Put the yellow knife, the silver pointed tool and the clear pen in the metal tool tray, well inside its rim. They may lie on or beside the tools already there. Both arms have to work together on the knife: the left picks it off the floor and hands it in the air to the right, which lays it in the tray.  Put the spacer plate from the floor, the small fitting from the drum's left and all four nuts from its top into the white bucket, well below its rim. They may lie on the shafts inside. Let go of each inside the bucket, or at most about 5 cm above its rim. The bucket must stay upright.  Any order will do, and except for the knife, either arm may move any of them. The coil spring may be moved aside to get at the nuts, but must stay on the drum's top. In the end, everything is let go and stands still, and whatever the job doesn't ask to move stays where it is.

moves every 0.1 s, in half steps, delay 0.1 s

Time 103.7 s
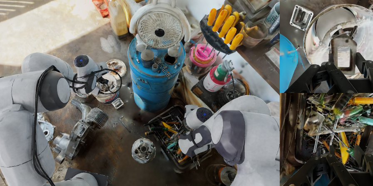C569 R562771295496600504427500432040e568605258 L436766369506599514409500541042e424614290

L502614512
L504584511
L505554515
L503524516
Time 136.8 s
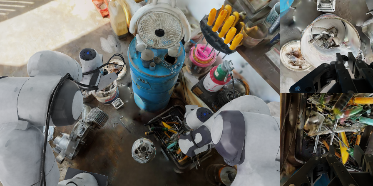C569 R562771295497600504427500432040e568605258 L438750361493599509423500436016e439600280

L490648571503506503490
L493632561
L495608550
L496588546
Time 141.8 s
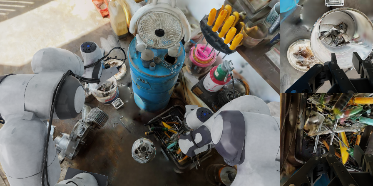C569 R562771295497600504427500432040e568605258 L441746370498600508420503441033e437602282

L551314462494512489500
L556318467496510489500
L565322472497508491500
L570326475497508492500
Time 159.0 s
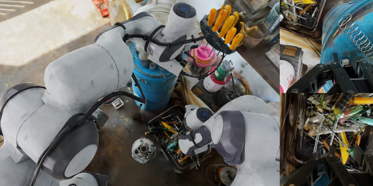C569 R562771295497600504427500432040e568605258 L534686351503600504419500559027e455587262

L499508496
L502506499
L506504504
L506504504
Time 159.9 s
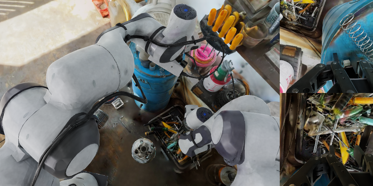C569 R562771295497600504427500432040e568605258 L534687351502600504419500558027e455588263

L501502502500498500474
L500504500500498500486
L499504498498500501486
L499504498498500501485
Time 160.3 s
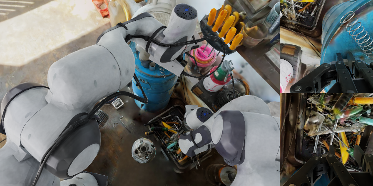C569 R562771295497600504427500432040e568605258 L535687351502600505418499557014e456588263

hold
L499504498
L499504498
L499504498
L499504498
L499504498
L499504498
L499504498
L499504498
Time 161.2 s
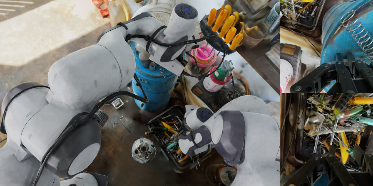C569 R562771295497600504427500432040e568605258 L535687352502600504418499557014e456588263

L499504498
L499504498
L499504498
L499504498
L499504498
L499504498
L499504498
L499504498
L498486494
L496468493
L489430487
L486394482
L453366478501498497490
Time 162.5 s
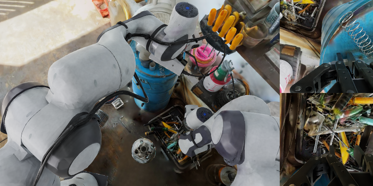C569 R562771295497600504427500432040e568605258 L534686352501600503418499557014e456588262

L421350471
L370368471503498495490
L329394474503498495490
L303442476503496495490
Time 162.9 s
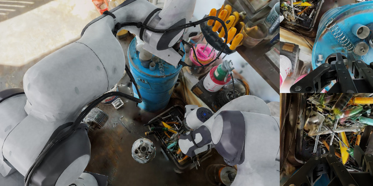C569 R562771295497600504427500432040e568605258 L525669352501600504417499556014e451583256

L295480477
L305520482503496495490
L320546490504494494490
L341572496504494494490
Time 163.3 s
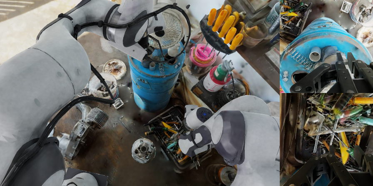C569 R562771295497600504427500432040e568605258 L495668354500600503415498553014e443576247

L355588501504494492490
L373604506506494492490
L384614513508494491490
L399628520508494491490
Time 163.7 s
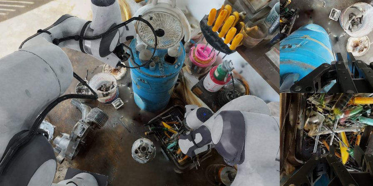C569 R562771295497600504427500432040e568605258 L471684357500600503413498550014e438576248

L412638527506494492490
L421646530506492494490
L427648535508492493490
L430650538508492493490
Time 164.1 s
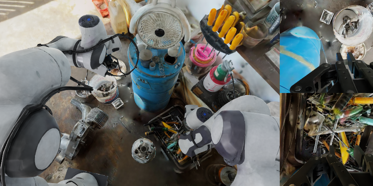C569 R562771295497600504427500432040e568605258 L457707360501600505411499546014e436581258

L432650537508494493490
L435650538511494494490
L438648542511492494490
L443650544511492494490
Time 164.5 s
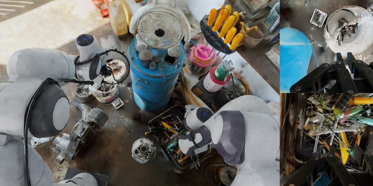C569 R562771295497600504427500432040e568605258 L446734364502600506409499542014e434592274

L445652545511492494490
L453644543511494494490
L461638540511494494490
L474620536511496494490
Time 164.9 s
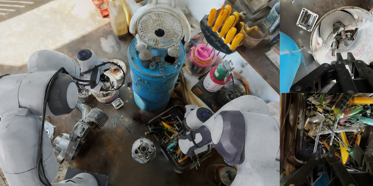C569 R562771295497600504427500432040e568605258 L439761367503600508408499539014e432609287

L483604533509496495490
L491578530509498495490
L495560529509498497490
L495536529508500497490
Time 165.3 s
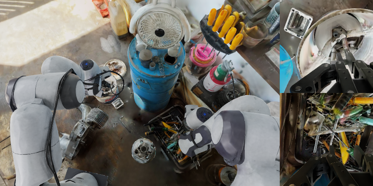C569 R562771295497600504427500432040e568605258 L437781367504600509407500538014e430625295

L494518527508500497490
L494496525508500497490
L494482525508500497490
L492472521508498497520
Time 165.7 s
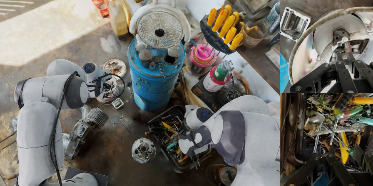C569 R562771295497600504427500432040e568605258 L437789368504600509407500538014e430633298

L494468519508498497520
L493468517508498497520
L493470517508498497511
L493472511
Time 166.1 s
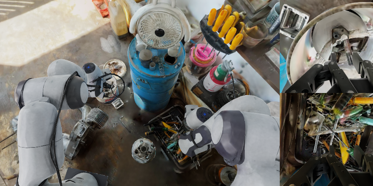C569 R562771295497600504427500432040e568605258 L437788370504599511407500538034e430633298

L495474504
L499480498
L504486492
L506492487
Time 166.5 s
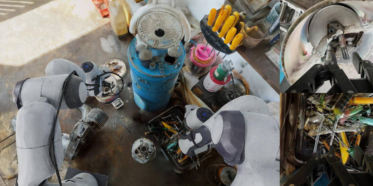C569 R562771295497600504427500432040e568605258 L435786372504599513407499537034e429632297

L504498488
L502500493
hold
hold
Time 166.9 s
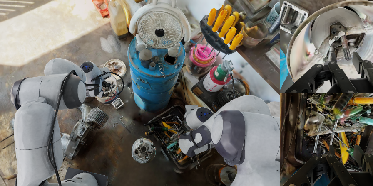C569 R562771295497600504427500432040e568605258 L436785370505599512407500537034e429630297

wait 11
L501484502
L501464502
L502424499
L502388493
L513348470
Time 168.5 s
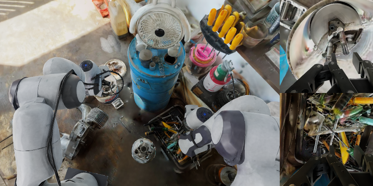C569 R562771295497600504427500432040e568605258 L436781373505599515407499537034e429627296

L523320448495498504500
L536306425494496506500
L546304409492494507500
L555308398492494509500
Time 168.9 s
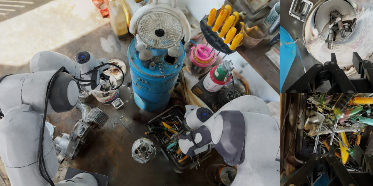C569 R562771295497600504427500432040e568605258 L440757372505599516408498538034e431609287

L558314395494492508500
L559322397496492506500
L560326400496494506500
L563330403497494503516
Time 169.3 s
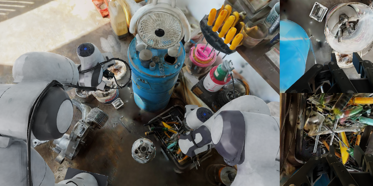C569 R562771295497600504427500432040e568605258 L451730361503599515407497538034e437588268

L565330409498494501516
L573334415497496497515
L583338418497496492500
L598344426498498488500
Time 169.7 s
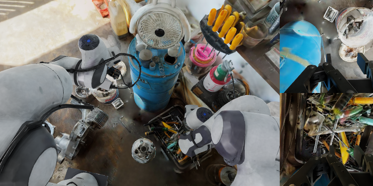C569 R562771295497600504427500432040e568605258 L462705350504599514407498538049e438576246

L610350432499498484500
L624362442498498480500
L633372450497498478500
L647386466496500476500
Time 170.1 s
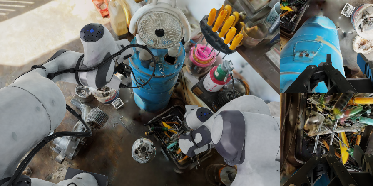C569 R562771295497600504427500432040e568605258 L480683341514598514408507540049e436571229

L658396480494500475500
L671416494493500473500
L679430506493500473500
L686458523491500473500
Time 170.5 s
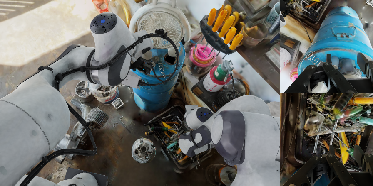C569 R562771295497600504427500432040e568605258 L504667336528595514412520542049e437571225

L693480536492500475500
L686512554491500478500
L678532568492498482500
L648556578493498485500
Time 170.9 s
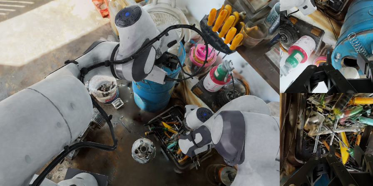C569 R562771295497600504427500432040e568605258 L530662337540591511416531545049e442572233

L624568583494496489500
L593570579496494493500
L570564572496494495500
L552548556497494497500
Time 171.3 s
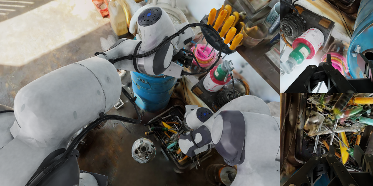C569 R562771295497600504427500432040e568605258 L546674347545589509418536545049e451579249

L540534546
L530518532
L522506522
L518502517
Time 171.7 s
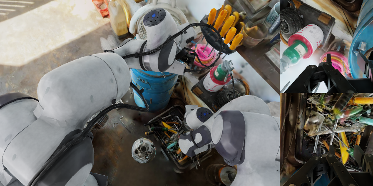C569 R562771295497600504427500432040e568605258 L549678351545589509418537544049e454582254

L515500514
L515502512
L515504512
L512504511
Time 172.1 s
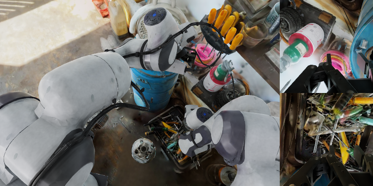C569 R562771295497600504427500432040e568605258 L550677351546588509418538544049e455583255

L508506510
L501506510
L498504507
L495500504
